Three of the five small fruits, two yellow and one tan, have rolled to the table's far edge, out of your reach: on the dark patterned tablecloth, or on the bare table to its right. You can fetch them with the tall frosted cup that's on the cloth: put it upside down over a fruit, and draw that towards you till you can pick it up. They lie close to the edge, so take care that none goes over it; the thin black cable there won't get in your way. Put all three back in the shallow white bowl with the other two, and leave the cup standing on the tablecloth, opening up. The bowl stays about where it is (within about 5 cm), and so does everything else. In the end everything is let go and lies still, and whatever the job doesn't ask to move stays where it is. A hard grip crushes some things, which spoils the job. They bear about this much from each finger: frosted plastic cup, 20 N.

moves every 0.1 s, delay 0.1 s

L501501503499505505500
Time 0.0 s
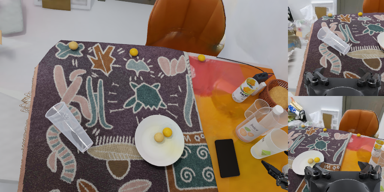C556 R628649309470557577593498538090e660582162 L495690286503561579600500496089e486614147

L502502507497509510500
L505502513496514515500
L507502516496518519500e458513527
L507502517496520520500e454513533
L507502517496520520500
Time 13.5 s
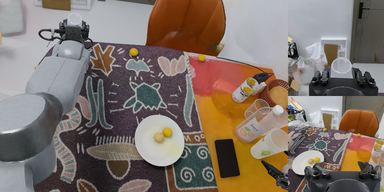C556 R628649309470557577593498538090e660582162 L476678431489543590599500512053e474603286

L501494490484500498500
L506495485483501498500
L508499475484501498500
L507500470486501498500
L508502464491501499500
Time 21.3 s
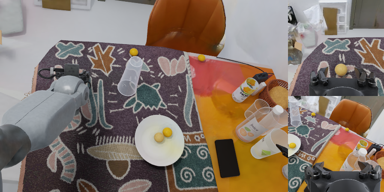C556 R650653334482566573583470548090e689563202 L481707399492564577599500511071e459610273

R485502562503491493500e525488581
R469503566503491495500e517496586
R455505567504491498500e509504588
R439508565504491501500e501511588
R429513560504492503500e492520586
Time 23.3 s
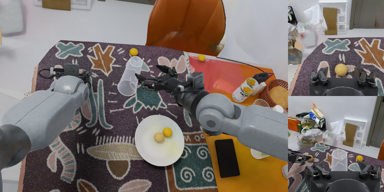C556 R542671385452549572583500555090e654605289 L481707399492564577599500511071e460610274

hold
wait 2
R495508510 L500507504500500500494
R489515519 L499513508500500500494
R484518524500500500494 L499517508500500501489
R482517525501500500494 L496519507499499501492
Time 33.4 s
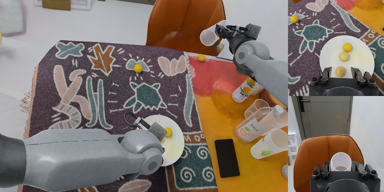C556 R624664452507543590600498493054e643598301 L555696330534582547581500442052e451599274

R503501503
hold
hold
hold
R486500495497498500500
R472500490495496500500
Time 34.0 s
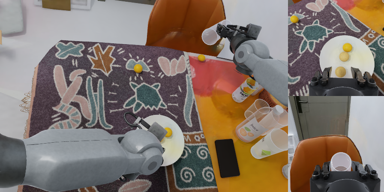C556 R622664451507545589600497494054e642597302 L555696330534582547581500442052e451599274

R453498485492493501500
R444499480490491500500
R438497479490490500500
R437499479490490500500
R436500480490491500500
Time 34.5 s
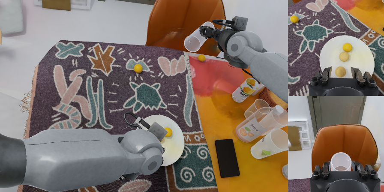C556 R596665440495561579600497509054e641594303 L555696330534582547581500442052e451599274

R434500480489491501500
R432501480489490501500
R433500481490490500500
R433502481490490500500
R434503482490491500500e468485516
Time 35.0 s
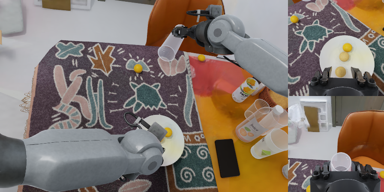C556 R568666430484574566597499524054e632591308 L555696330534582547581500442052e451599274

R443503484491492500500e469482515
R451501487493492499500
R465502491495495499500
R473503492496497500500
R486503495e490489505
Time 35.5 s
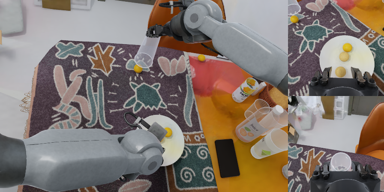C556 R546667423478581555594503534054e620586312 L555696330534582547581500442052e451599274

R495501498e497490503
R503500501
R502501500
R502502500
R502502500
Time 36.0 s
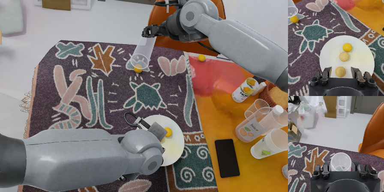C556 R545667422478581554594503534054e618584313 L555696330534582547581500442052e451599274

hold
hold
hold
R500511499
R500522499
R501531498
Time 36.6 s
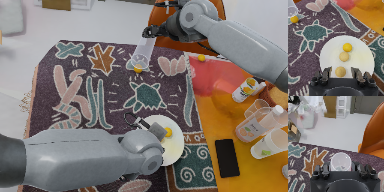C556 R545670423478581554594503534054e617585313 L555696330534582547581500442052e451599274

R500532498e488504500
R500525498e489501501
R501518499
R500508501500500500524
R500505499500500500524
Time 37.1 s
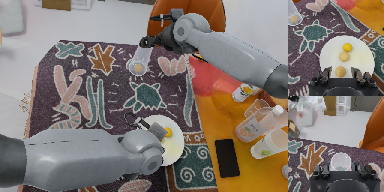C556 R545681423478581554594503534059e613587313 L555696330534582547581500442052e451599274

R501502499500500500518
R501502499500500500505e500496501
R501501499506500502500e514499499
R500499501512499503500
R502503497518498505496
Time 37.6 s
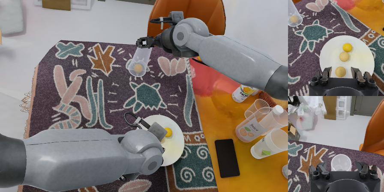C556 R544679424475575561594503535077e617589312 L555696330534582547581500442052e451599274

R504506495523498506500
R505511491520498506494
R504512491516498505500
R503509494512499504500
R502509494509499503500
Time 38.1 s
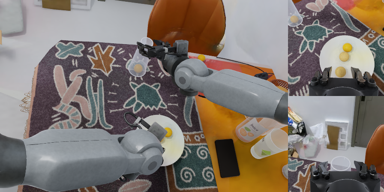C556 R544679424466545582592500538071e627596307 L555696330534582547581500442052e451599274

R502507496504500501493
R503507497500500500493
R501502499500500500486
R502501500500500500486
R502502500500501500487
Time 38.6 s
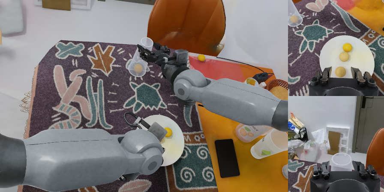C556 R544680423465541584592499539055e627599306 L555696330534582547581500442052e451599274

R502502500500501500493
hold
hold
hold
R499495501496500499490
R498489503492500497490
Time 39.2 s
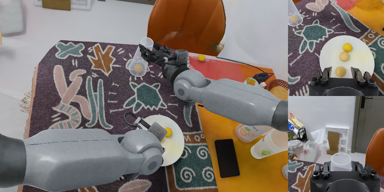C556 R545680423466546582592499539053e627597307 L555696330534582547581500442052e451599274

R497489504491500496490
R497490505492500497490
R496491503492500498490
R497491502492500498504
R498493499492500497500
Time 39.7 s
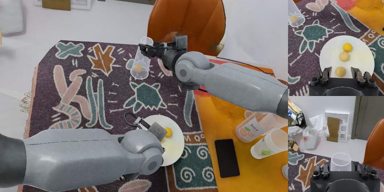C556 R544679422470561573592499539053e627591309 L555696330534582547581500442052e451599274

R499494497492500497490
R503495485495500498490
R507495474499500500504
R509498465
R512500463499500500490
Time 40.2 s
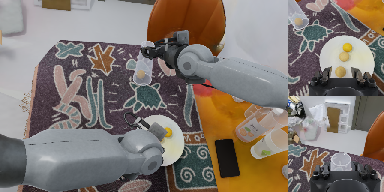C556 R547678412472566569592499539053e633588309 L555696330534582547581500442052e451599274

R511501468
R508500473500500500504
R504485490
R499471503500499500490
R507452518502502501490
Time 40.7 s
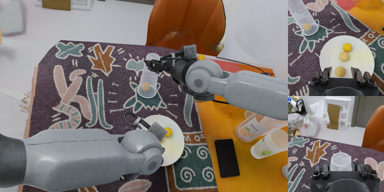C556 R550673404472568568592499539053e642585306 L555696330534582547581500442052e451599274

R516443523504504502504
R537462529506507502500
R554484534508509501490
R565500535507511500490
R566504533507511500504
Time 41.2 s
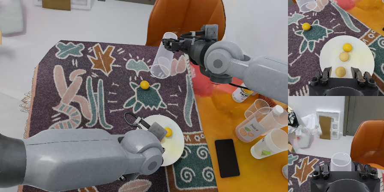C556 R571661420480559578597498526053e648582304 L555696330534582547581500442052e451599274

R564503533507510500500e510512491
R564503533507511500490e507513492
R564502534507512502490
R563503533507511501504
R563503533507511500500
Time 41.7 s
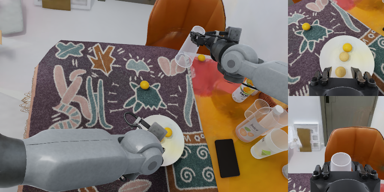C556 R598662436493549587600498509053e649587302 L555696330534582547581500442052e451599274

R561503533507511501490
R553503530507509501490
R547503526506509500504
R533503519504507500500
R522501514503504501490
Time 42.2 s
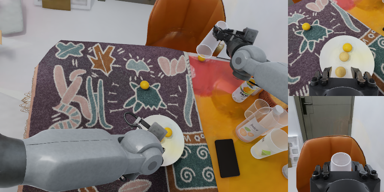C556 R623664450507540591600499493053e644592303 L555696330534582547581500442052e451599274

R510500507
R505499503501501500504
R499498501
R498498501500500500490
R499498501
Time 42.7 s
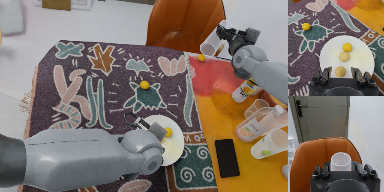C556 R626665452508539592600499492053e641593304 L555696330534582547581500442052e451599274

R499498501500500501504
R499498501
R499498501500500500490
hold
R500499500500500500504
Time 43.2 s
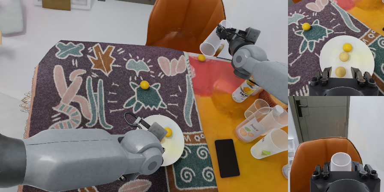C556 R625664452508539592600500492053e641593304 L555696330534582547581500442052e451599274

hold
R500500500500500500490
hold
R501500500500500500504
R501513501497501501490 L496497501500496494500
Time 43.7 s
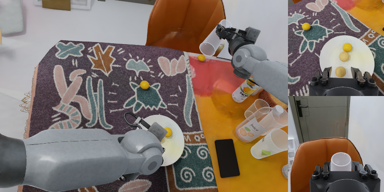C556 R625665452508540592600500492053e639594304 L555695331535581547582498443052e448599271

R501525501493501503493 L491494501499493488500
R499532501495501502493 L483492500499489481507
R498532501499501501493 L482488501499486476507
R497531498 L479489499498485475509
R497525497 L481488500498486475506
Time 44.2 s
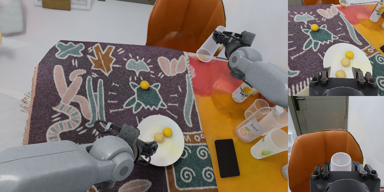C556 R626678453508544589600501491053e632597305 L547689331552564557585465461061e437600257

R499512497495500500490 L480489500498486475508
R499504495491500501490 L478489501498485475506
R500494497492500502490 L477490501498485475508
R501493497492500501490 L478490501498485475506
R501496494491500501490 L477491501498485475508
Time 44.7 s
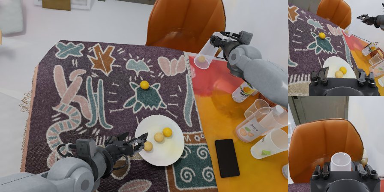C556 R626681450507558581600500491052e631596307 L538681332560537571566427482072e431603240

R499495494491500502490 L477491501498485475505
R500496492491500502490 L477492502498485475508
R501496491491500501490 L477491502498485475506
R500498489491500501490 L477491501498485475508
R499499487492500501490 L479491501498485475505
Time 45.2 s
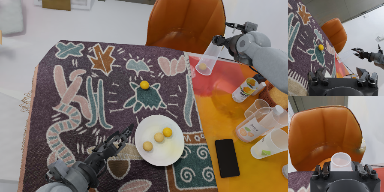C556 R626681445507570571600500491052e635591307 L527675332552513585532405495081e431609230

R498500479495500501490 L482492501498487478507
R498500471 L484493501498489481505
R499501465 L488495501499492486500
R501503463 L492497500499494490500
R500503463 L496499500500496495500
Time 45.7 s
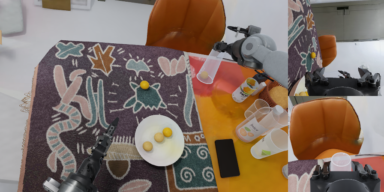C556 R625680430507573568600500490052e650588301 L520671333537500593501400499088e434615223

R499502464
R499502469
R499502474
R500487490
R500473503
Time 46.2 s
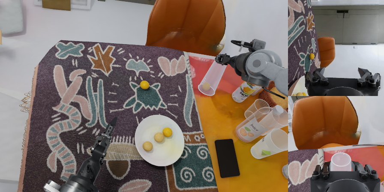C556 R625678418506574567600500491052e662586293 L520671333536499593500400499088e435616222

R491455504501501506490
R480449495502501511490
R465470478504501520490
R454492465506501526490
R450511453504501527490
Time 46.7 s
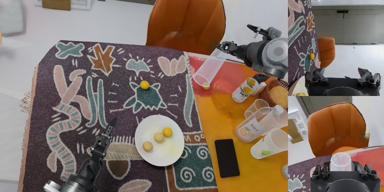C556 R609663410485568572594532490052e670584286 L520671333536499593500400499088e435616222

R450513451503501528490
R449511452503501528490
R451513452503501527490
R449513452503501528490
R449514451503501528490
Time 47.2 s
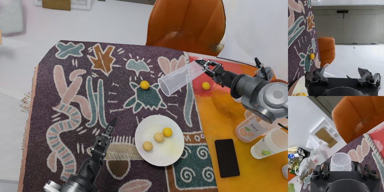C556 R586665390458549576569572491052e676590275 L520671333536499593500400499088e435616222

R448515451503501527490
R446515451503501528490
R444515451503500528490e485544483
R444515451502500528490
R452515457501501525490
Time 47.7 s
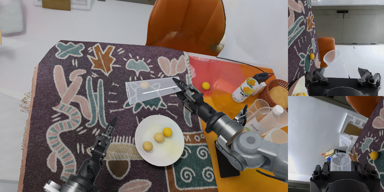C556 R561667368442517579525597497052e673605267 L520671333536499593500400499088e435616222

R457514462501501522490
R468511473501501516490
R475510479500501512490
R488504490500501506490
R495503496
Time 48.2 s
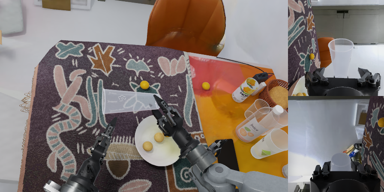C556 R547671355440501580499600498052e664621262 L520671333536499593500400499088e435616223

hold
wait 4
R500501500500500500506 L504500511
L508500521500501500500
L511497532
L511498536500501500500
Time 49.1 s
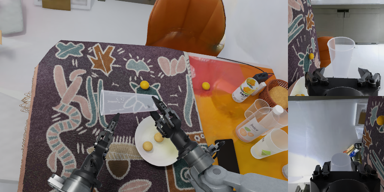C556 R547671355441501580499600498053e663621261 L523671340537500593500400500088e437618226

L511498532
L509499527
L507501520500500500495
L506500516500500500495
L502500509500500501488
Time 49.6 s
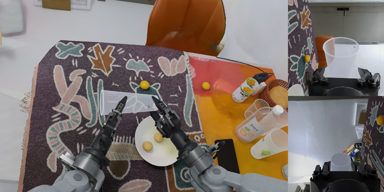C556 R547671355440501580499600498053e663621261 L527671352538499593499400500085e442621233

L501499504500501500488
L500500501500501500488
L499500501500500500488
L500499501500500500492
hold
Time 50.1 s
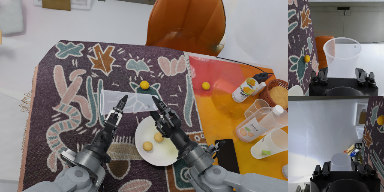C556 R547671355441501580499600498053e663622261 L527671353538500592499400500068e443622234

hold
hold
R500501499500500500523 L500499500500500500494
R501501499500500500523 L500499500500500500504
R509500487500500500518
R517500476500500500505
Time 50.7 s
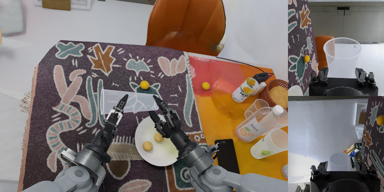C556 R549671352441500580499600499075e666619260 L527671353538500592499400500068e442621235

R526505467500498495500
R532508465501497490500
R523513491503495481500 L497502500501501507500
R510518516503492475500 L494504499501502513500
R504511534506491474500 L491505498502504520500
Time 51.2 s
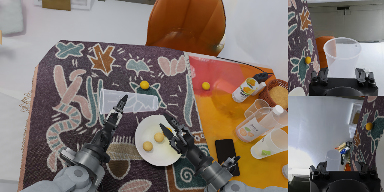C556 R557679347435516575528596503075e673611261 L525673353539505592513401499068e440618236

R505511537506492473500 L492506497502505525500
R503513536505492473500 L490505498502505527500
R501510535506491474500 L491504497503505526500
R501510536506491474500e491492524 L491505497503505527500
R500512535505492474500e488494525 L491507496502505527500
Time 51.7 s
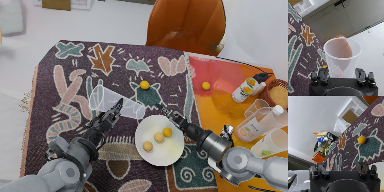C556 R559689363439542567568570519075e669604274 L519677352540523589559420494068e432607239

R500511536505492474495 L491505497502506527500
R498511535505491474495 L491506497502506527500
R498510536506491474495 L491505497502505527500e495487505
R497511535506491474500 L492506496502505527500e496490505
R496512535505491474500 L491506496502505526500
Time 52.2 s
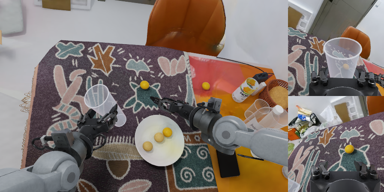C556 R560698378454563563589528536070e658602287 L513681351531540586590459487068e429599244

R495513535505491475500 L490505497502506526500
R491514537504492479500 L490507497502505526500
R488517537503494483500 L491507498502505526500
R487513531502497491500 L497518497501504517500
R487510522501498497500 L499527498501503510500
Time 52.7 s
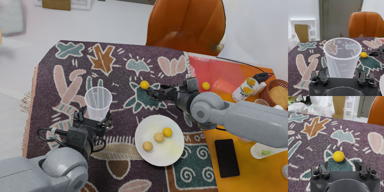C556 R557706393468570563589500545070e645602298 L508684350520548585598495480068e430596248

R493505511 L498531497500501505500
R497501504 L498525498
R498499501 L499513498
L500506498
L501502498500500500522
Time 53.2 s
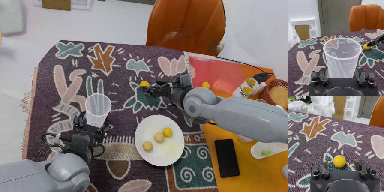C556 R556708396468571563589500546070e639603300 L507693350518549585598500479068e433600250

L501501498500500500522
L501502498500501501517
L502501499500501501505
L498497485
L494491473
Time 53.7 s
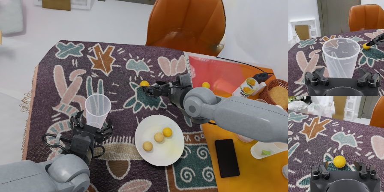C556 R555708396467571563589500546070e639603300 L507692346518549585598501479089e430598247

L490488460
L492486457
L495489464
L498492473
L499495486
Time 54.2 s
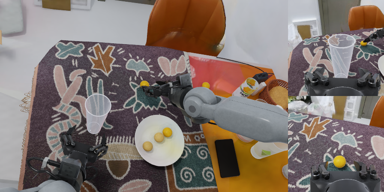C556 R555708396467571563589500546070e639603300 L503687331518549585598500479089e425594240

L499499495
hold
hold
R498506504500500500494
R496512507500500500494
R495517508500500500490
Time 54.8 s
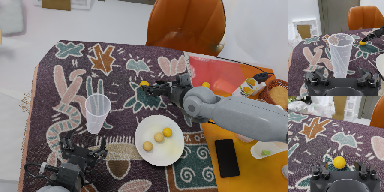C556 R555709398467570563589500546065e637604300 L503687330518549585598500479089e424593238

R494519506500500500493
R495518506500501500488
R495516505500500500488
R497510502499500500488
R500505499499500499488
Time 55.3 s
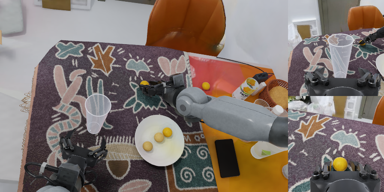C556 R553716401467570563589499546046e630607301 L503687330518549585598500479089e424593238

R500502498500500500488
R500501499500500500488
R500502498500500500488
R500502498499500500488
R500502498499500500494
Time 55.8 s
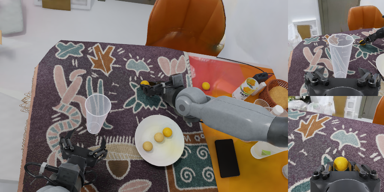C556 R553716401467570564589499546038e629608301 L503687330518549585598500479089e424593238

R500501499500500500494
R500501499500500500494
R500501499500500500504
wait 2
R501486494
R502470489
R508463473499500500500
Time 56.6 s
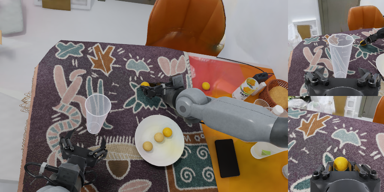C556 R553713397468571562588499547038e635606299 L503687330518549585598500479089e424593238

R515462460498500500500
R519476444497500499500
R522485440497500498500
R522492434495499498500
R523494432495499498500
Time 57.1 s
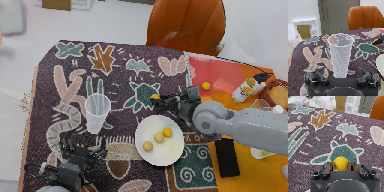C556 R563702367470576558588499547038e657597292 L503687330518549585598500479089e424593238

R523494434496500498500
R522495433495500498500
R521499435495499499500
R521504438496499499500
R516522459497500498500
